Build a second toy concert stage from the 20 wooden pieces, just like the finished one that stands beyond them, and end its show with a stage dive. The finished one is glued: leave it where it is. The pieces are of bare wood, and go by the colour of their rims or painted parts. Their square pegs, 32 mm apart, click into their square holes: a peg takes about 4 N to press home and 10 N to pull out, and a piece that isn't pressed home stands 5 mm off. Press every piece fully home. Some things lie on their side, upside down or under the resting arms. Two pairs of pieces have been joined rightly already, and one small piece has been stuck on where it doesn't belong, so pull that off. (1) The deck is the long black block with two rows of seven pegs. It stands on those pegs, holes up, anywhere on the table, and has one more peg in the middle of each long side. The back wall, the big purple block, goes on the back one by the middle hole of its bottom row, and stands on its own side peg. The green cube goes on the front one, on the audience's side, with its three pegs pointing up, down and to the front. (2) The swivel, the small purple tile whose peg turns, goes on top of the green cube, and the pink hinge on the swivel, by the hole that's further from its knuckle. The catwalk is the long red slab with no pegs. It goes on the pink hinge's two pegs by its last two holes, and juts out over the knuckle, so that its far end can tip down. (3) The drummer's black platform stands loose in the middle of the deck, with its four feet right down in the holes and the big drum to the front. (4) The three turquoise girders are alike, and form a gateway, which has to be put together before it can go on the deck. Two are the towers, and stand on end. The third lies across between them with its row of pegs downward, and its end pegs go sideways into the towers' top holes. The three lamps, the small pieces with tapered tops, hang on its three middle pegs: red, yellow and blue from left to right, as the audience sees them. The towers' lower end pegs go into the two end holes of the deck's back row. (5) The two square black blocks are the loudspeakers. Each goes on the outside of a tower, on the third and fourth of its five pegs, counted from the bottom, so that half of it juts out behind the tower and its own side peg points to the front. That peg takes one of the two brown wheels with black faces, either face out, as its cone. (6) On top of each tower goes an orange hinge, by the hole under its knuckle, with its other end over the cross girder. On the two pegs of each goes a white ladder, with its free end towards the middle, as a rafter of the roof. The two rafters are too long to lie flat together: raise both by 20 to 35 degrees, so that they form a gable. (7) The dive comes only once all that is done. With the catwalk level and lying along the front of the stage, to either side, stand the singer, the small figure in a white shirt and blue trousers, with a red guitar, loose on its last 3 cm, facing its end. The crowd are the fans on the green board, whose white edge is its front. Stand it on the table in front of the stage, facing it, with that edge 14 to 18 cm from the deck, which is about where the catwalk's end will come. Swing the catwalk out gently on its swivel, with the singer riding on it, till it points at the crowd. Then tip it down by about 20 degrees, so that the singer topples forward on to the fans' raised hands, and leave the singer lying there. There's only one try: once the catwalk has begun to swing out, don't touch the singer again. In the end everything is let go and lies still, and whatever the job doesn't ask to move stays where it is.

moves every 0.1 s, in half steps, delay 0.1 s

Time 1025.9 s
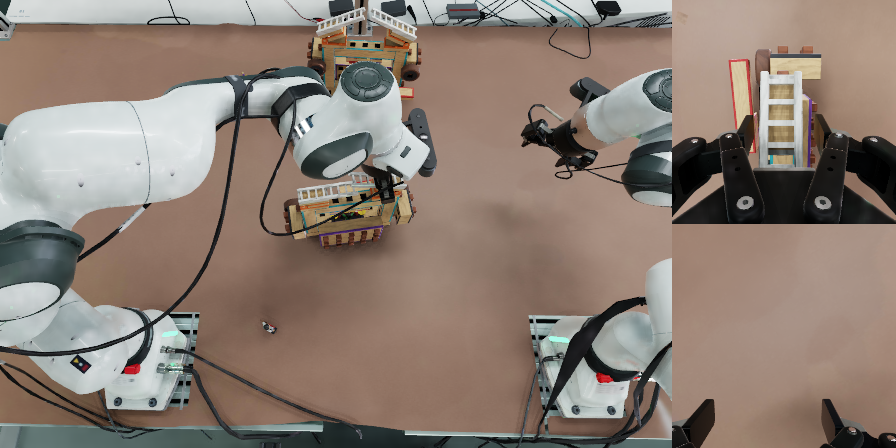C571 R613713369495596526586518451088e711634280 L520699342517598502515500401053e406598287

L500498500500500500460
L500498500500500500463
L500498500500500500468
L500498500500500500468
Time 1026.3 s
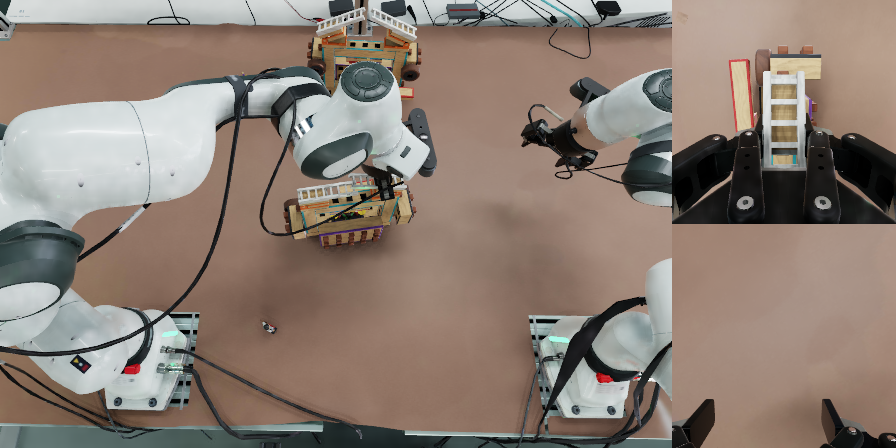C571 R613713369495596526586518451088e711634280 L520699342517598502515500401032e407598287

L500498500500500500468
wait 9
L500498500500500502490
L502496500500500506490
L502496500500500508490
L502496500498500512490
L504498502496500514490
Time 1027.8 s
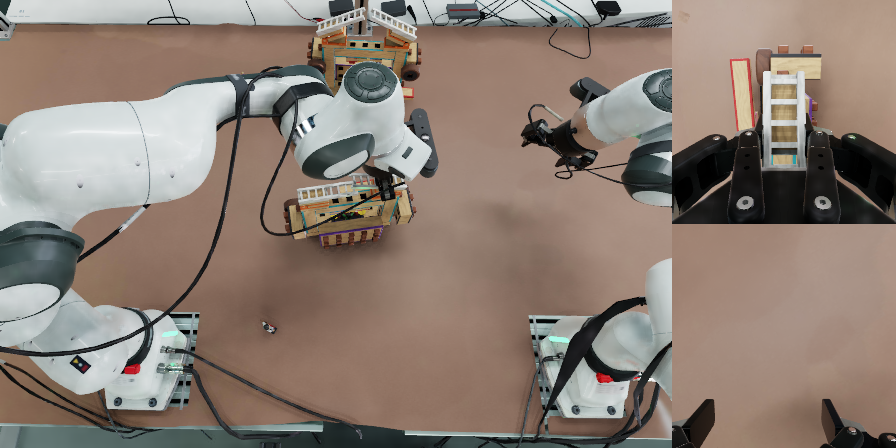C571 R613713369495596526586518451088e711634280 L520698342515599504515501401032e407598287

L506502502496502516490
L510506504494502516490
L514508504494500514490
L516508504494500512490
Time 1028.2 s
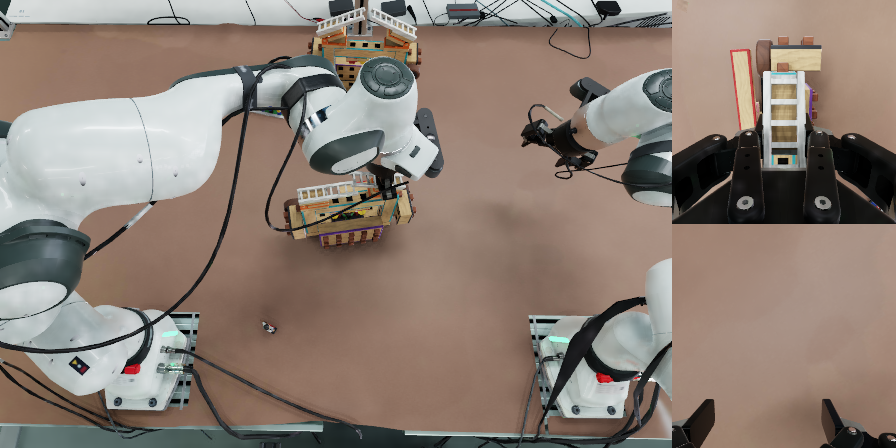C571 R613713369495596526586518451088e711634280 L519697342508600503515502401032e408599288

L514508504496500510490
L512506504496500510490
L510506502496500508490
L510506502496502506490
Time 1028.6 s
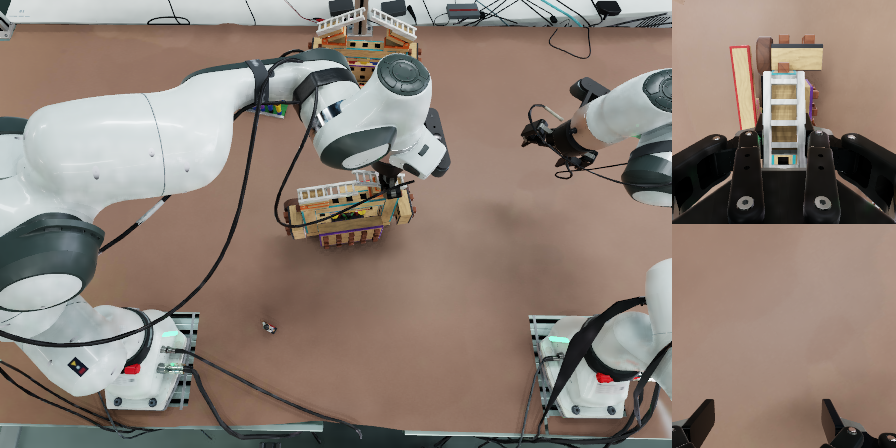C571 R613713369495596526586518451088e711634280 L520697342504600502515502401032e411601290

L510506502
L508508502
L506506502
L504506500
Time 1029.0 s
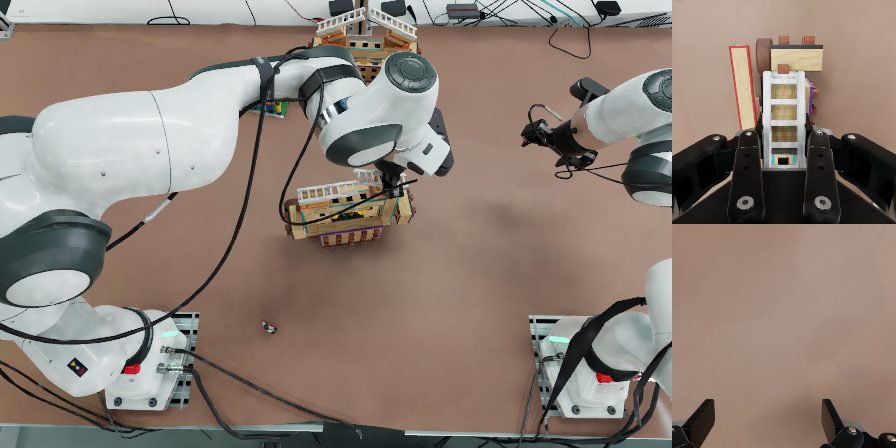C571 R613713369495596526586518451088e711634280 L520697342502600501515501401032e412602292

L502506500
L500506498
L498506498
L498504500
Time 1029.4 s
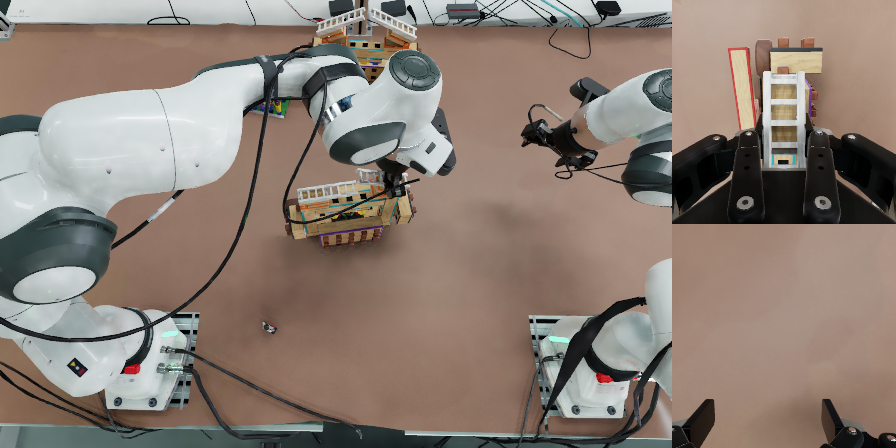C571 R613713369495596526586518451088e711634280 L521698342502600501515500401032e413603292

hold
L498496500
L498494500
L498494500
L498494500
L498496500500500500514
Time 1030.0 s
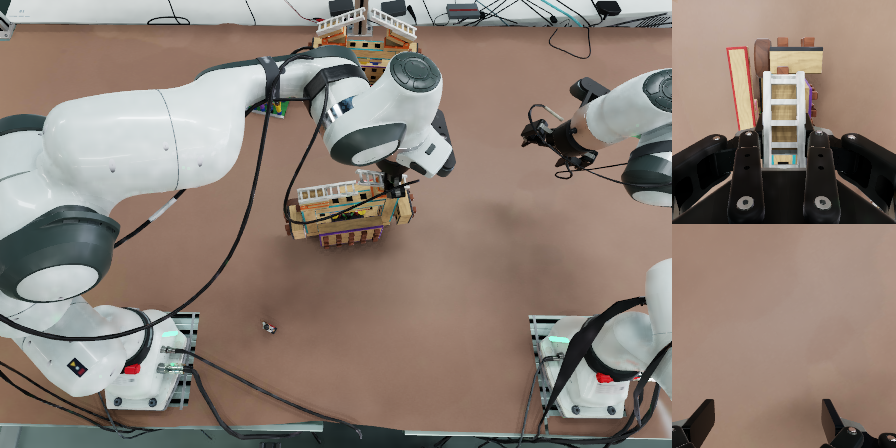C571 R613713369495596526586518451088e711634280 L521699342501600500515500401032e414603293

L500500500500500500509
L500500500500500500509
hold
hold
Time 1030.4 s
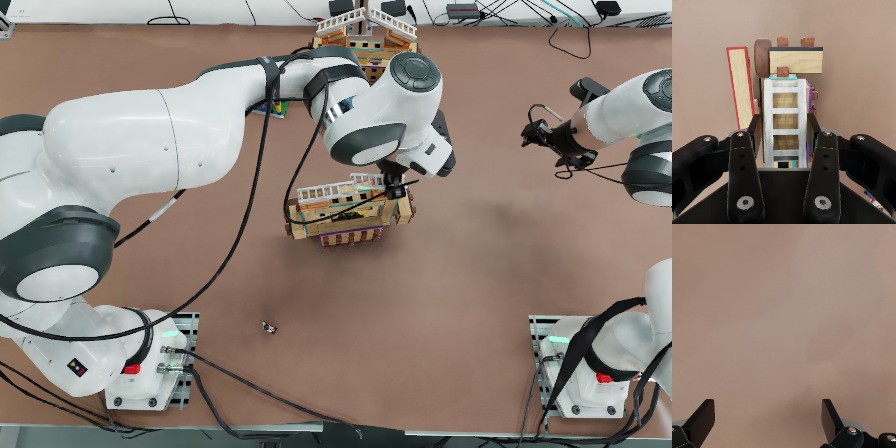C571 R613713369495596526586518451088e711634280 L521699342501600500515500401041e414603293

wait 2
L500490500
L500480500
L498468500
L498458498
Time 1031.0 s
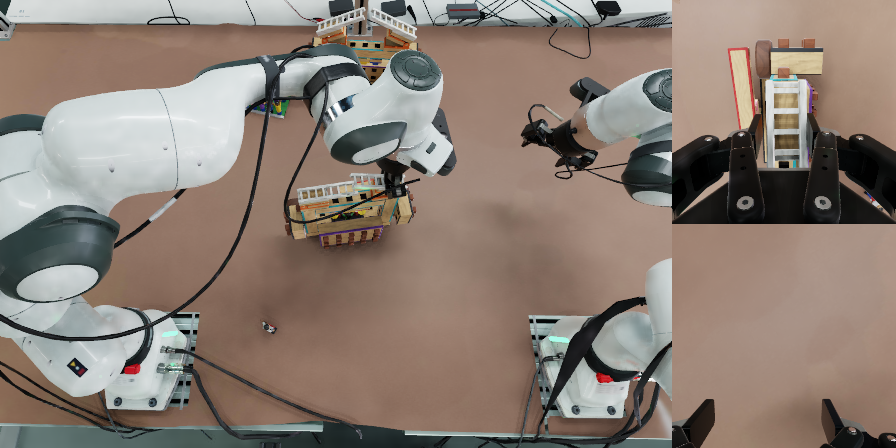C571 R613713369495596526586518451088e711634280 L521698343501600500515500401041e414603293

L496452496
L496448494
L498450492
L498454490
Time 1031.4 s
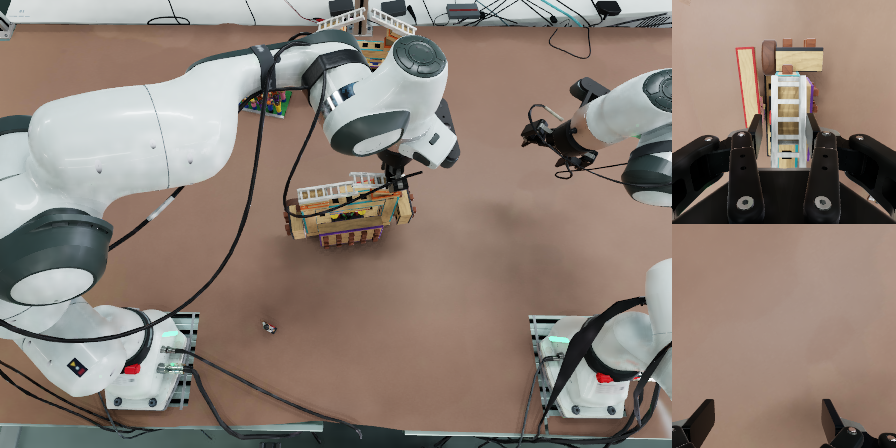C571 R613713369495596526586518451088e711634280 L521691344501600501515501401041e413602292

L500462490
L500468488
L502476488
L502482488
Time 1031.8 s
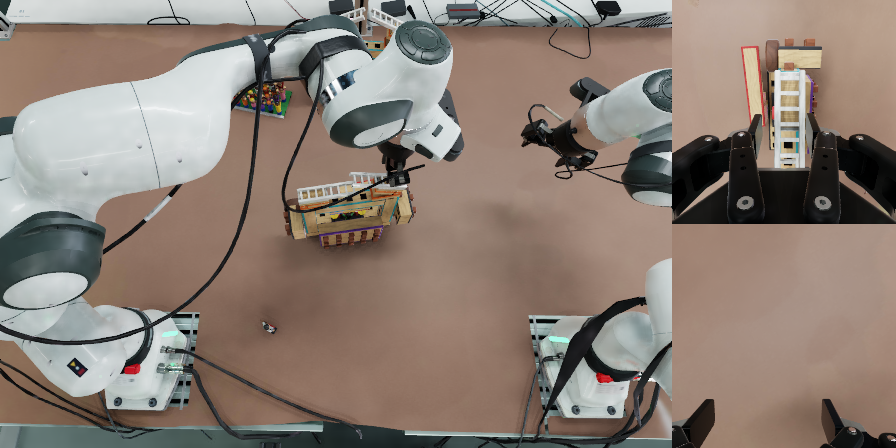C571 R613713369495596526586518451088e711634280 L521685344501600502515502401041e412602291

L502488488
L502494488
L502496488
L502498486
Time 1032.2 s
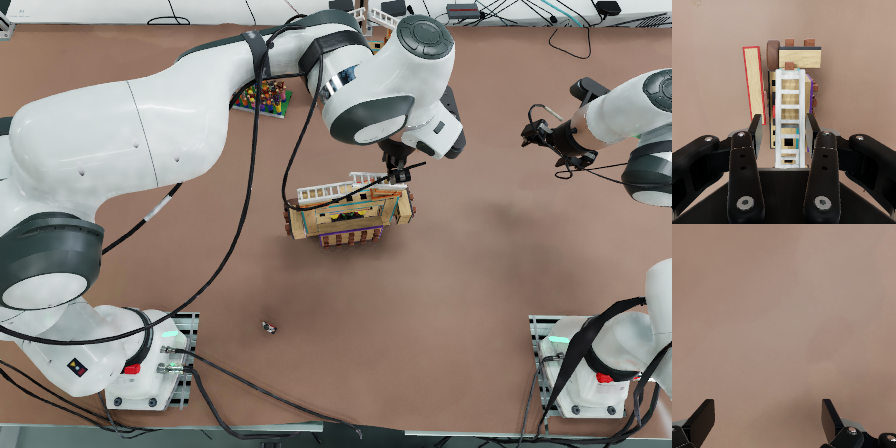C571 R613713369495596526586518451088e711634280 L521683344501600502515502401041e412602291

L502498486
L502498488
L502498490
L500498492
L500498496
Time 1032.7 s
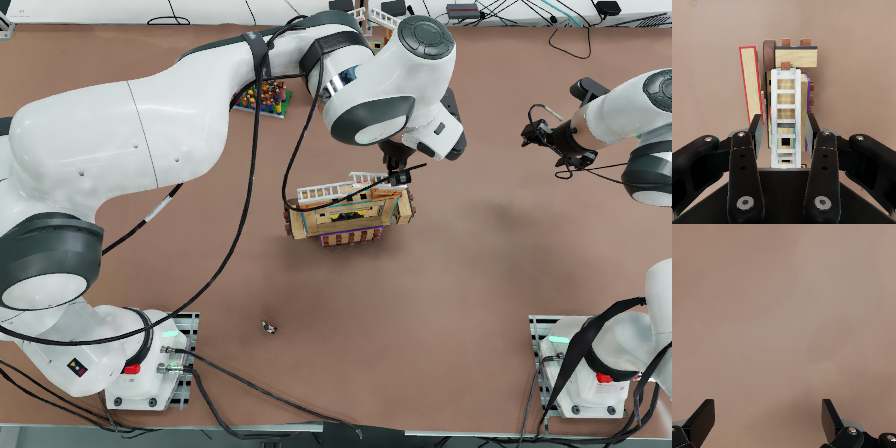C571 R613713369495596526586518451088e711634280 L521683343501600501515501401041e412602291

hold
hold
hold
hold
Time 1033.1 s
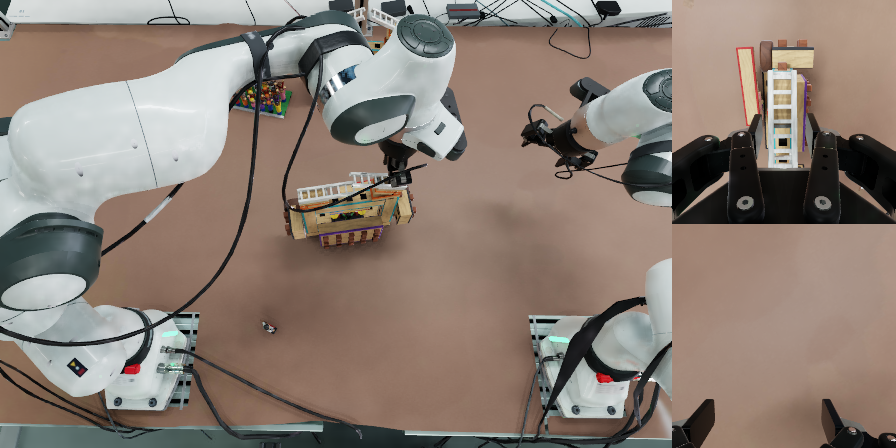C571 R613713369495596526586518451088e711634280 L521683342501600500515500401041e412601291

L494494502502500494515
L490488500502500490515
L482508500504500480513
L474534500506500472500
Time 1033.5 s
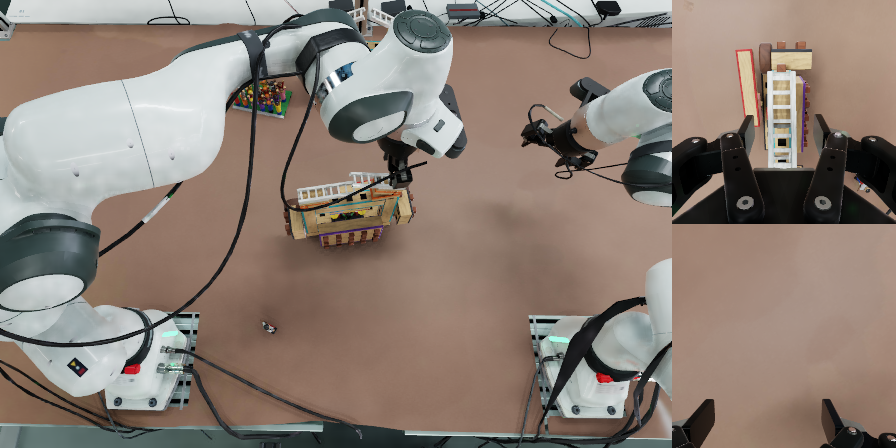C571 R613713369495596526586518451088e711634280 L522681342506600499514499401056e410600289

L472552498506500480500
L470558496506498490500
L478540494506498496500
L492524494
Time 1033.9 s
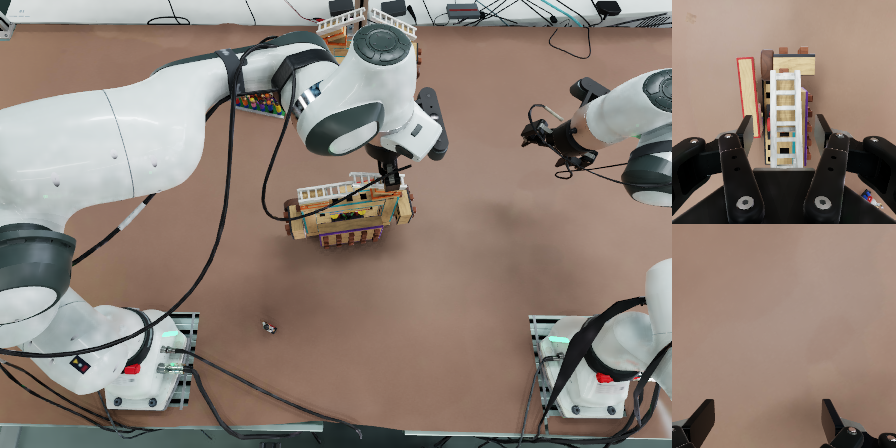C571 R613713369495596526586518451088e711634280 L519687343513599501514499401056e406598286

L496512496
L496506496
L496504496
L496506496
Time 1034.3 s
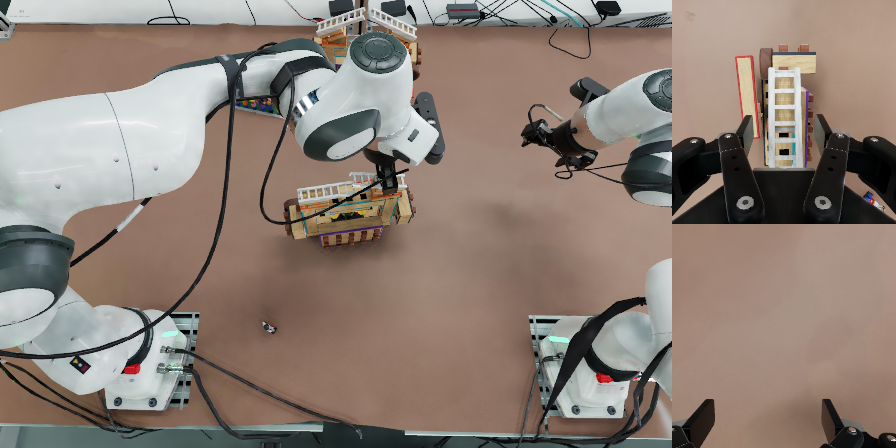C571 R613713369495596526586518451088e711634280 L519688342514599501514499401056e406597286

L496506496
L496504496
hold
hold
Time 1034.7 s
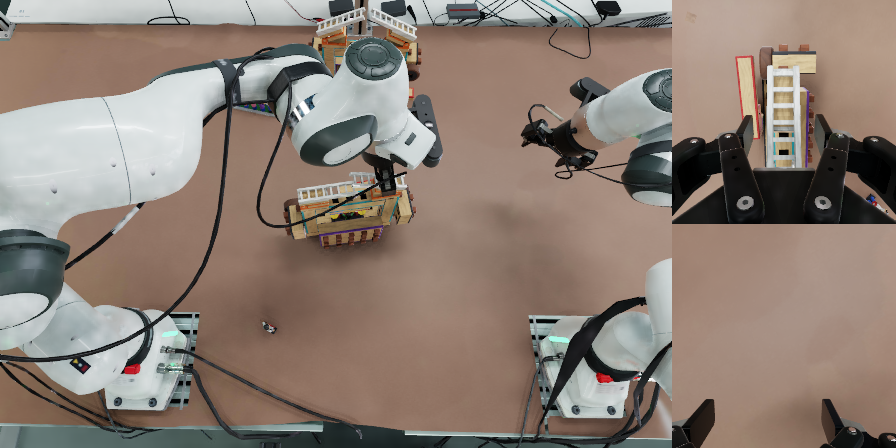C571 R613713369495596526586518451088e711634280 L518689342514599503514501401056e405597285

hold
hold
hold
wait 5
L506518502
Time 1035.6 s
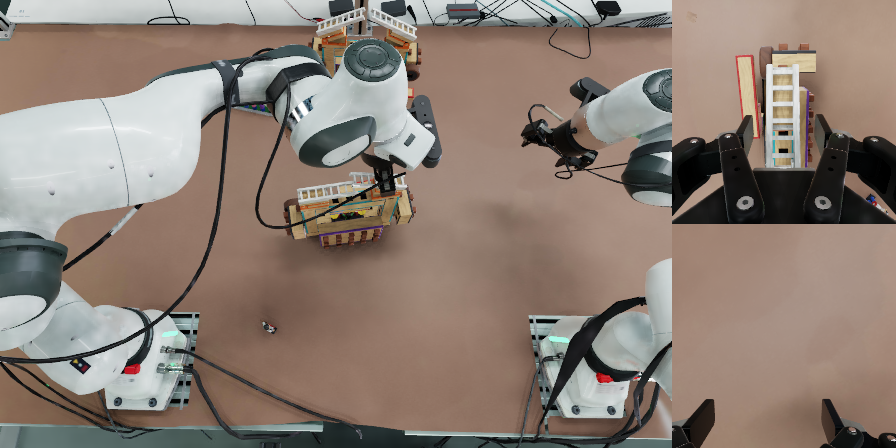C571 R613713369495596526586518451088e711634280 L518689342515599503515501401056e405597285

L508534502
L510550504
L512560504
L510554504
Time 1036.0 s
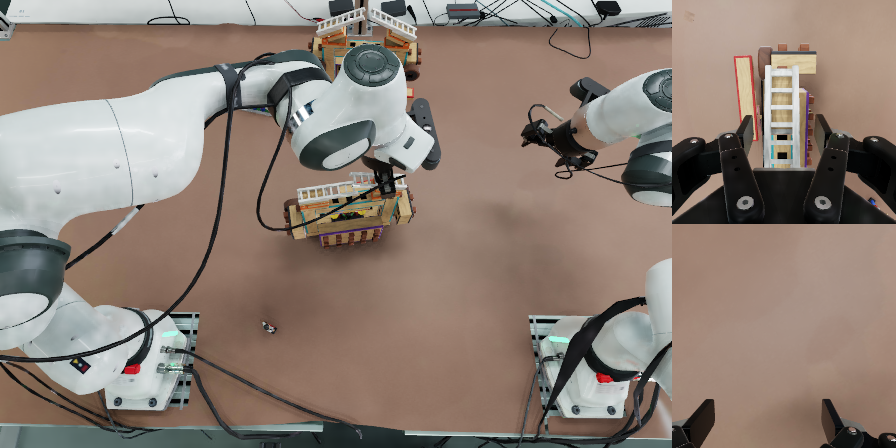C571 R613713369495596526586518451088e711634280 L519693342515599502515500401056e405597286

L510546506
L508530506
L504516506
L504510506
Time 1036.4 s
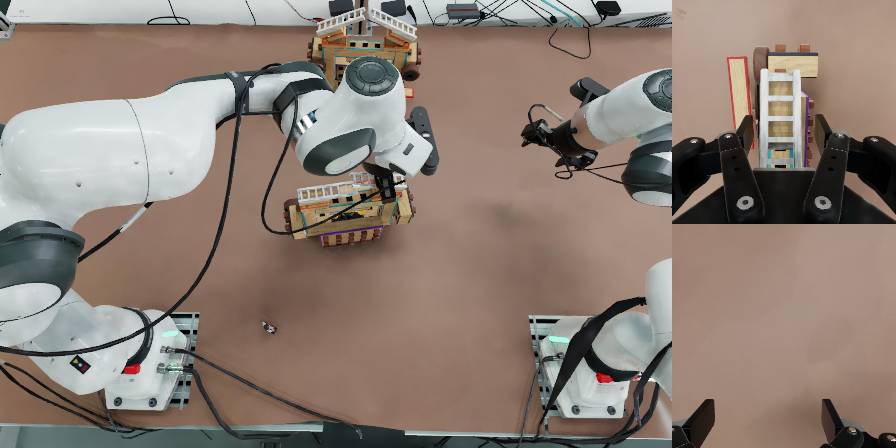C571 R613713369495596526586518451088e711634280 L520698342516599501516499401056e407598287

L502506506
L502506506
L502506506
L502506506
L502506504
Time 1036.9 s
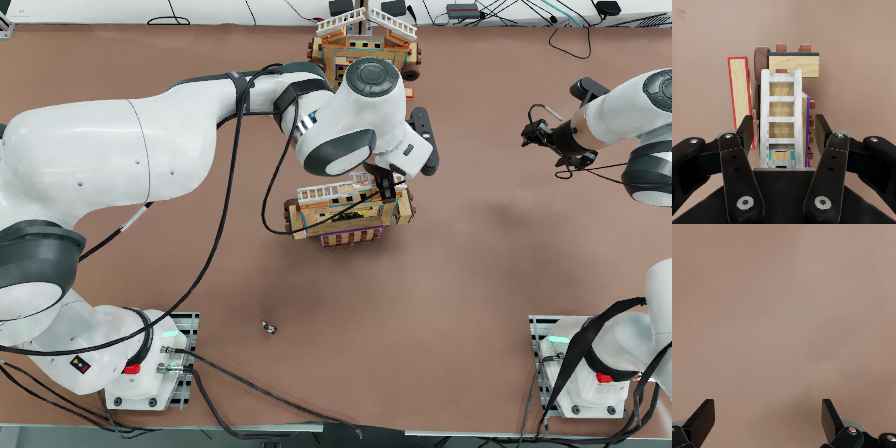C571 R613713369495596526586518451088e711634280 L520698342515599502515499401056e407598288

L504506502
L502504502
hold
hold
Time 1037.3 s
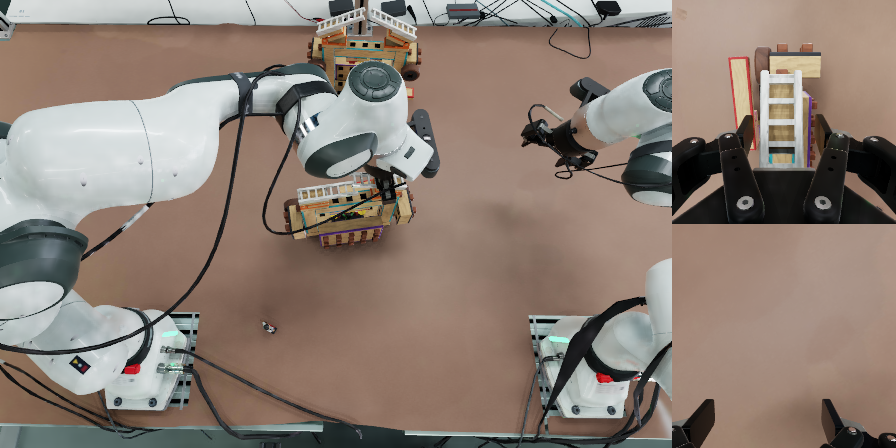C571 R613713369495596526586518451088e711634280 L520699342514599503515501401056e407599288

L500498504
L500496502
L500498502
L500498502
L502498502
L502496502
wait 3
L500500500498500500460
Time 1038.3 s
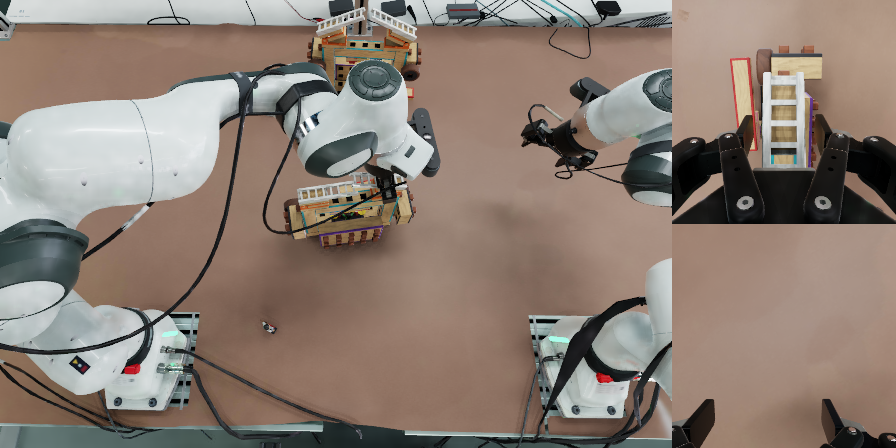C571 R613713369495596526586518451088e711634280 L520699342515599503515501401056e407599288

L498502500498500500460
L498502498498500500460
L500502498498500500461
L500502498498500500468
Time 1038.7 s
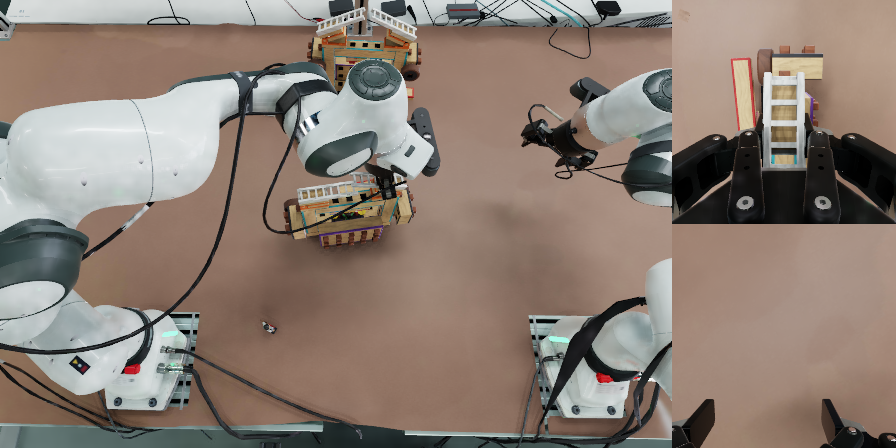C571 R613713369495596526586518451088e711634280 L520699343515599503515501401032e407599288

L500502498498500500468
L500502498498500500468
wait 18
L500500498500502502490
L500498498500502504490
L500498498500502508490
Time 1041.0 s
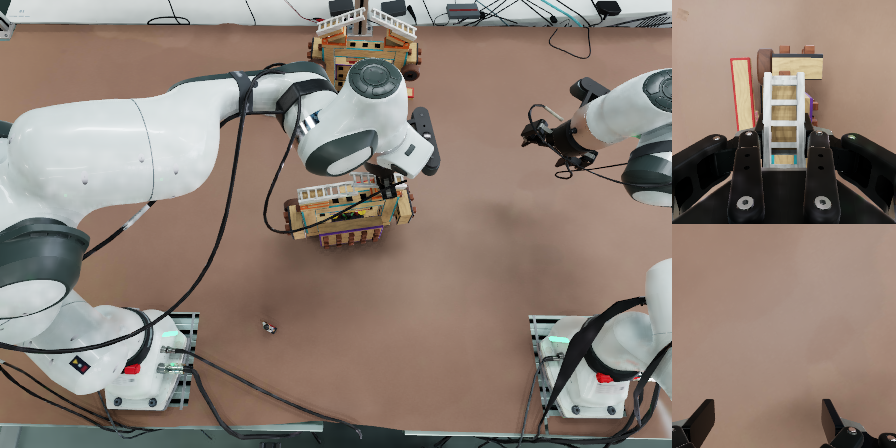C571 R613713369495596526586518451088e711634280 L520699343515599502516500401032e408599289

L502498498498502510490
L502496498500502512490
L502496500500502514490
L502496502502502514490
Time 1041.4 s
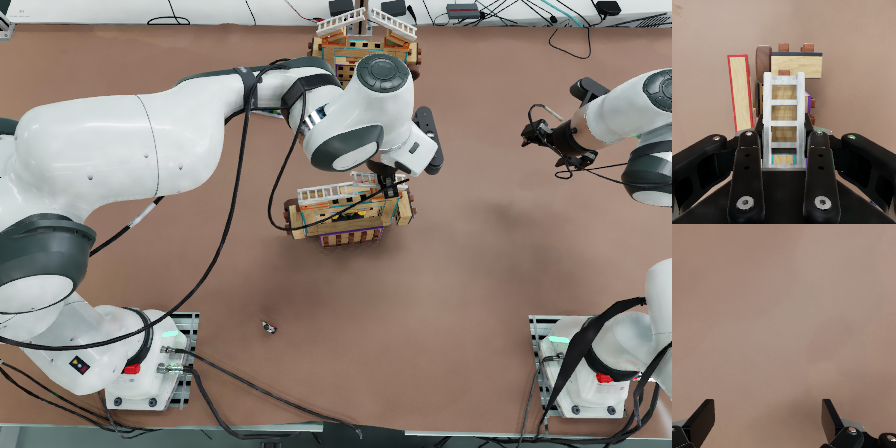C571 R613713369495596526586518451088e711634280 L520699342512599499515498401032e409600290

L502496504504500514490
L502498506506500514490
L500498508506498514490
L500498508508496512490
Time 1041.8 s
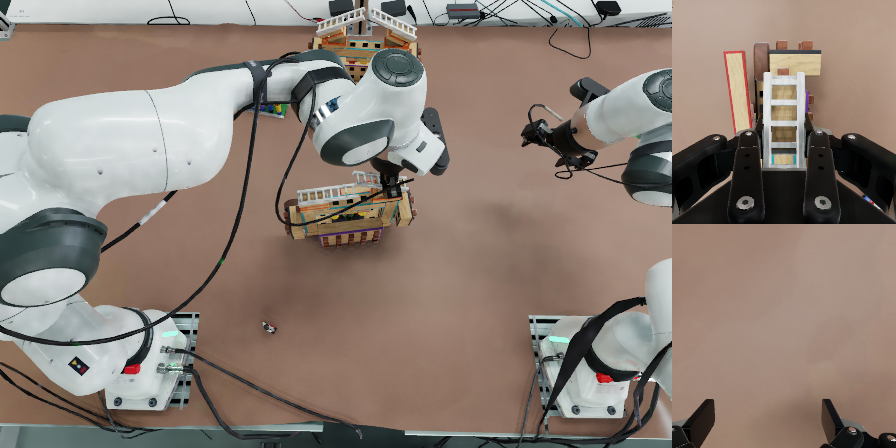C571 R613713369495596526586518451088e711634280 L521698341506600497513496401032e411602292

L498498510508496510490
L498498510508494508490
L496496510508494508490
L496496510508494506490
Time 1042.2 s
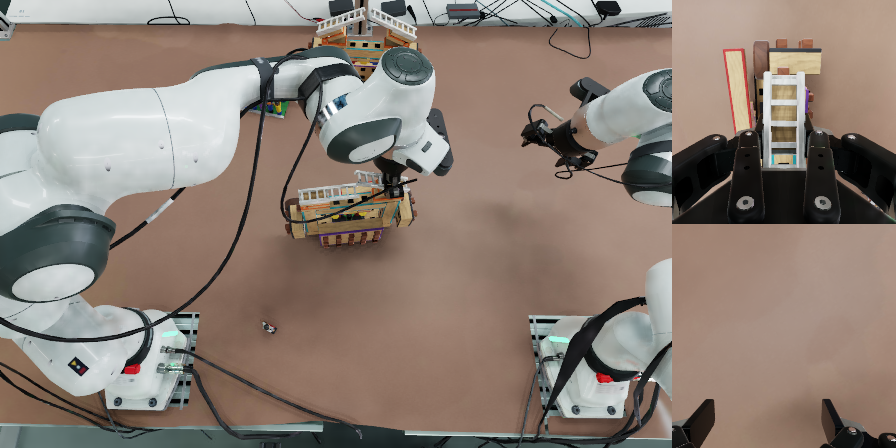C571 R613713369495596526586518451088e711634280 L521698342504600497513497401032e413603293

L496496506508494504490
L498496504506496502490
L496496504
L496496504
